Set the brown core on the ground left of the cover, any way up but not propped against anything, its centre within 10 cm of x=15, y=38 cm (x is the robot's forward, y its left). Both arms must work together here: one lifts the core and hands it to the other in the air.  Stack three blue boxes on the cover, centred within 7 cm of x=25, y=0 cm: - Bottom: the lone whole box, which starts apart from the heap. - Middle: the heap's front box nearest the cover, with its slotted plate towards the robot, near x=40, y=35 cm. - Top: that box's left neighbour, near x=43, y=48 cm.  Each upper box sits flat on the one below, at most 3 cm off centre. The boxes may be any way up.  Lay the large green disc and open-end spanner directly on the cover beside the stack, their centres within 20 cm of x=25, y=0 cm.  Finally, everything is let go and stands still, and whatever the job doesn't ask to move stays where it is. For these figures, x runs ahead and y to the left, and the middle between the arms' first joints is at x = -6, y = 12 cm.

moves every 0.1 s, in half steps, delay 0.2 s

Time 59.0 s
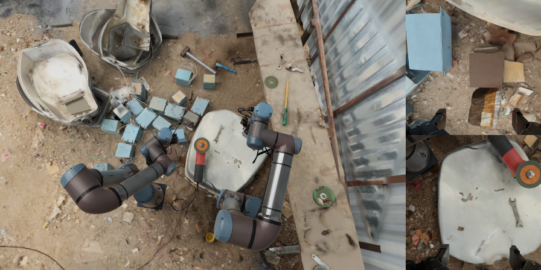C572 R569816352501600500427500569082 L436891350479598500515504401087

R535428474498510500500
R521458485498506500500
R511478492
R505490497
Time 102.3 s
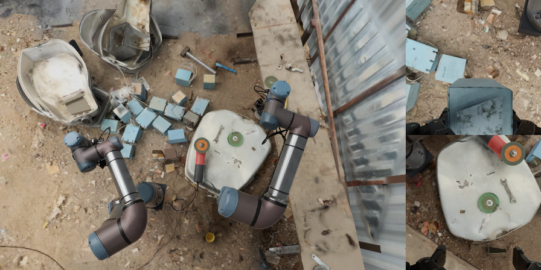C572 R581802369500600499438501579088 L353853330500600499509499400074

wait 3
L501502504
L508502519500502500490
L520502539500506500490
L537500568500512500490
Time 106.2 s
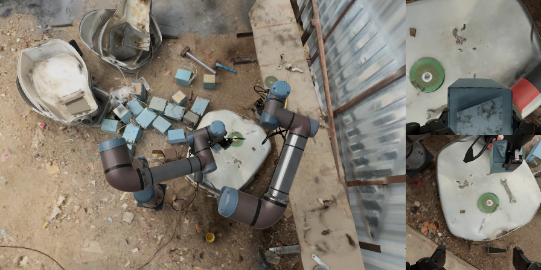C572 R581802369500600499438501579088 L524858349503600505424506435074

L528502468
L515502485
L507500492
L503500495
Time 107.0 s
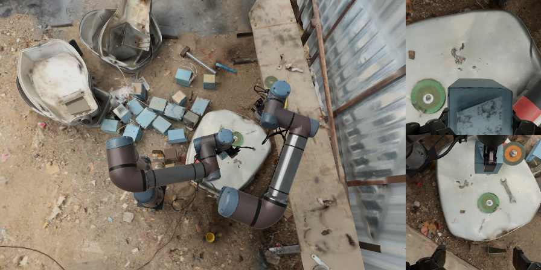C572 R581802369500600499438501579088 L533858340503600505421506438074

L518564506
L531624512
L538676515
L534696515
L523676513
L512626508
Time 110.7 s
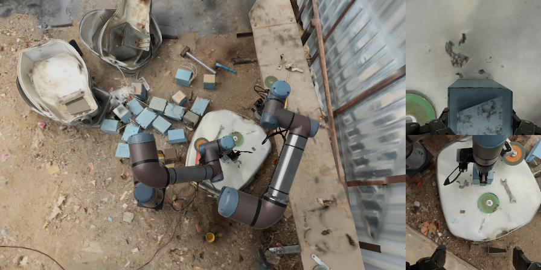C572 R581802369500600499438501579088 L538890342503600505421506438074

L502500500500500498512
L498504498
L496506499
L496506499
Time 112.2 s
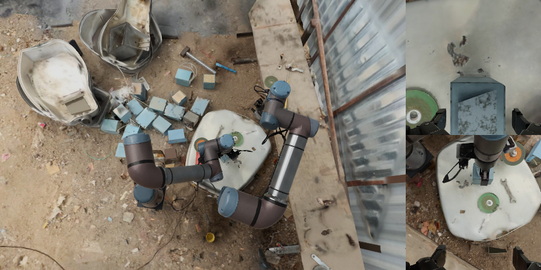C572 R581802369500600499438501579088 L537883343503600505421506438087

L421388541
L415388544
L410386548
L401376554
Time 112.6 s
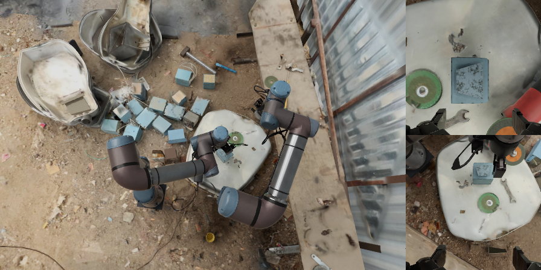C572 R581802369500600499438501579088 L526865348504600505421506438087

L392366558
L415394544
L413392545
L437422532
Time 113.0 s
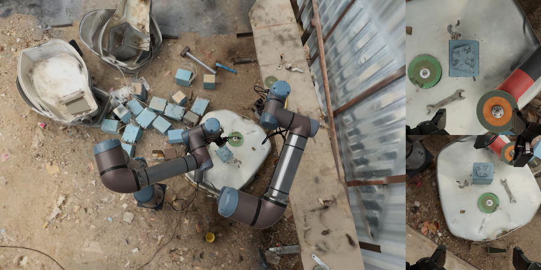C572 R581802369500600499438501579088 L516853354504600505421506438087

L457444521
L476466513
L489480506
L495488503
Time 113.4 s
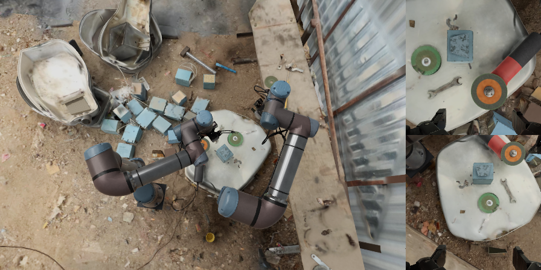C572 R581802369500600499438501579088 L507843358504600505421506438087

L498492502
L500494500
hold
hold
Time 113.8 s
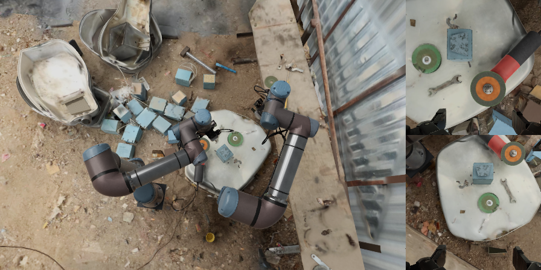C572 R581802369500600499438501579088 L506842359504600505421506438087

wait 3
L497514507500496502500
L485546528500482500500
L465592556498462500500
L435648587496438501500
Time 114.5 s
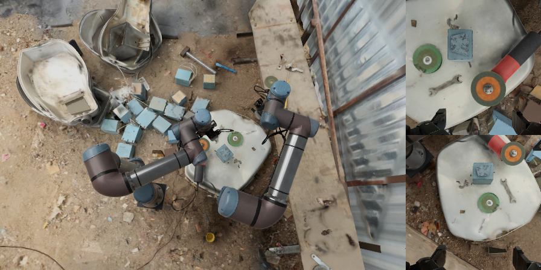C572 R581802369500600499438501579088 L506842359504600505422506438087

L398698609494418501500
L411668590494430501500
L378692591494418501500
L348708583494410501500
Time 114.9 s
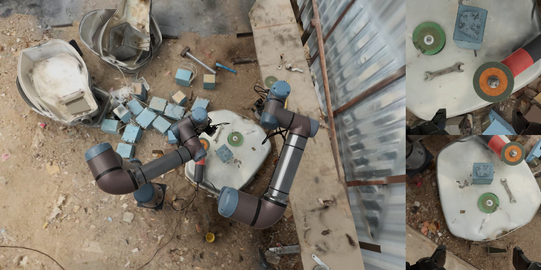C572 R581802369500600499438501579088 L500856368503600505437506423087

L372670562494426501500
L344684553494418501500
L330684536494414501500
L360644523494432501500
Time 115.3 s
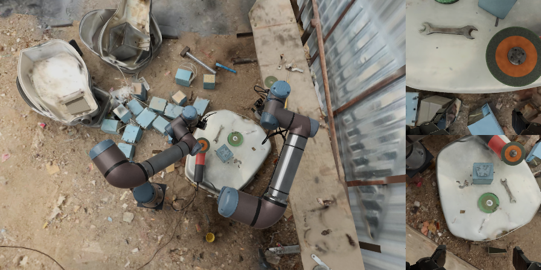C572 R581802369500600499438501579088 L485879378501600503466503406087

L353640511494432501500
L365620500496438501500
L387598495496448501500
L419570493498464500500
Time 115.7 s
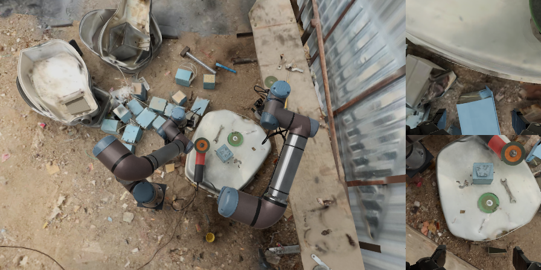C572 R581802369500600499438501579088 L466900382500600501500501400087

L450544494498478500500
L472524496498488500500
L485512497
L491506498
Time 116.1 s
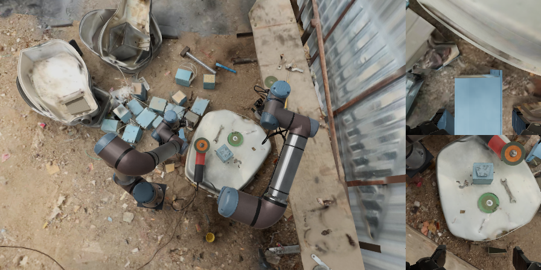C572 R581802369500600499438501579088 L457907381500600500514500401087

L496504499
L498504498
hold
hold
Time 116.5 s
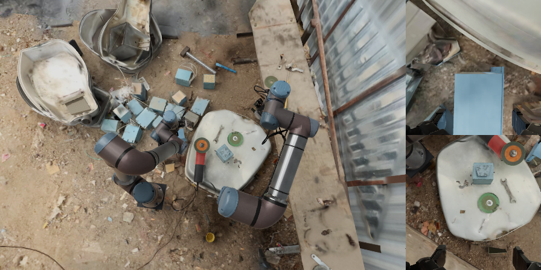C572 R581802369500600499438501579088 L456908381500600500516500401087

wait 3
L500526502
L501576504500502500500
L501602504
L498590502
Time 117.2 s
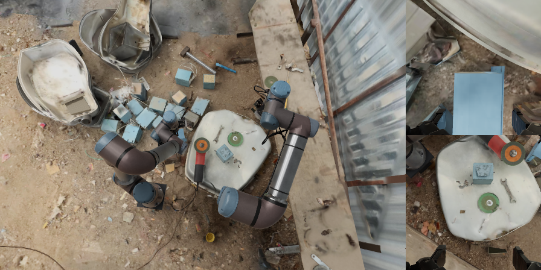C572 R581802369500600499438501579088 L455909381500600499516500401087

L498564500
L498538500
L498518500
L498508500
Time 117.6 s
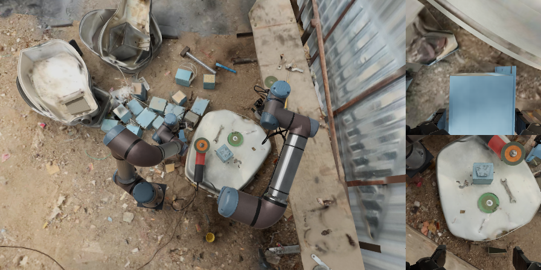C572 R581802369500600499438501579088 L456920382500600499515499401087

hold
hold
hold
hold
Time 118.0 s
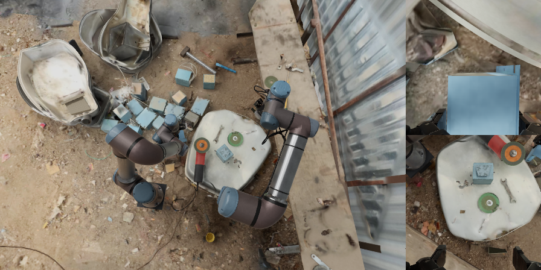C572 R581802369500600499438501579088 L455922382500600499515499401087

hold
L502498500500500500460
L502498500502500500460
L502498500502500500460
hold
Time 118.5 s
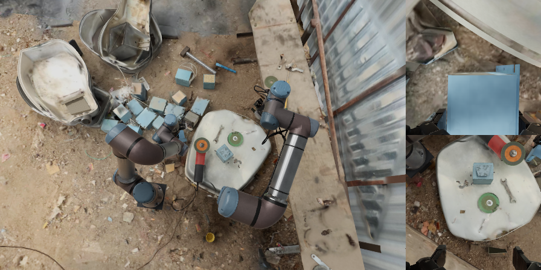C572 R581802369500600499438501579088 L455921382500600499515499401087

L500500500500500500460
L500500502500500500460
L500500502500500500460
hold
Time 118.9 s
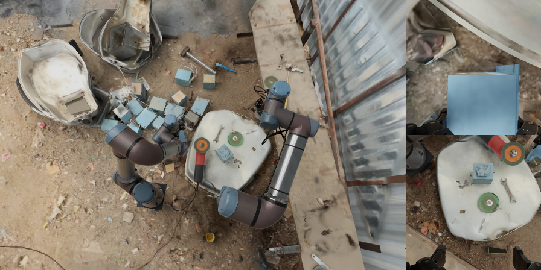C572 R581802369500600499438501579088 L455921381500600500515500401079

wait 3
L500494500
L500488500
L500474500
L500460502
L500438502
L500420500
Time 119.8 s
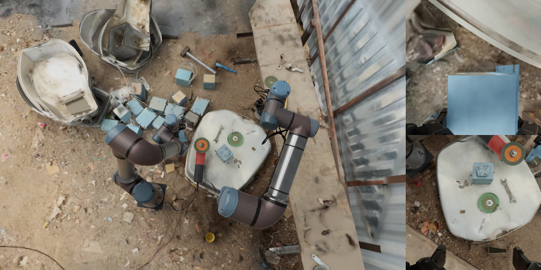C572 R581802369500600499438501579088 L455920381500600499515500401079

L500388500
L500362500
L511342496
L521328492
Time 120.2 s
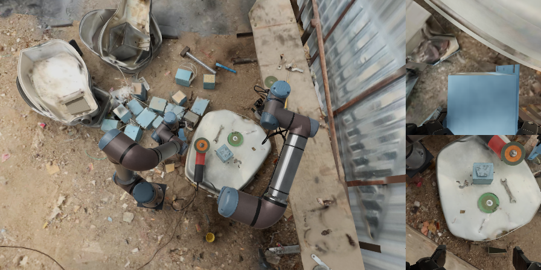C572 R581802369500600499438501579088 L455911382500600499515500401079

L545328482
L564330476
L557372478
L568374473
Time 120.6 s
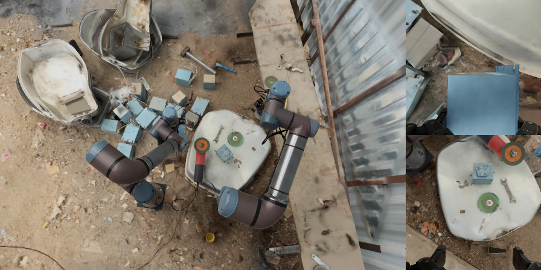C572 R581802369500600499438501579088 L458892381500600499515500401079

L574374472
L585362468
L593352466
L574382472
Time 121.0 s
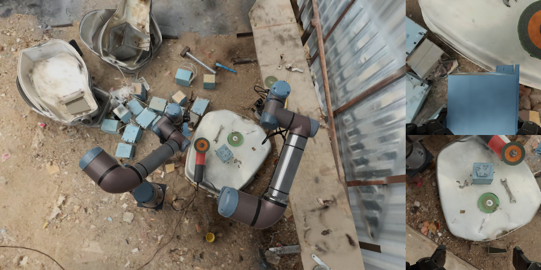C572 R581802369500600499438501579088 L466876378500600499515499401079

L576380472
L578376471
L563402477
L545428482
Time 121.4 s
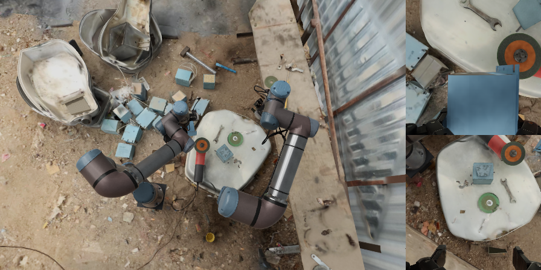C572 R581802369500600499438501579088 L476861374500600499515500401079

L526456488
L513476493
L505488497
L502494500
